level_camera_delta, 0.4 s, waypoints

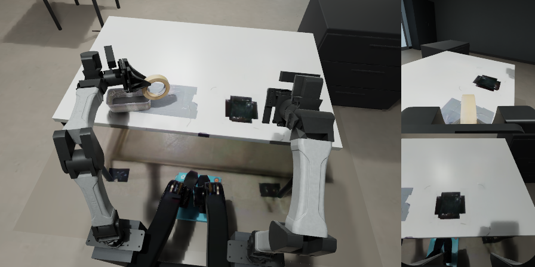R 258 582 435, 10 64 76, 99 -1 -12, 74. L -189 657 654, 94 9 34, 34 -7 -94, 21. Camera 820, 2 84 54, 100 -3 0

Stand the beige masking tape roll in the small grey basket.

R500500500 L386486507505483503479
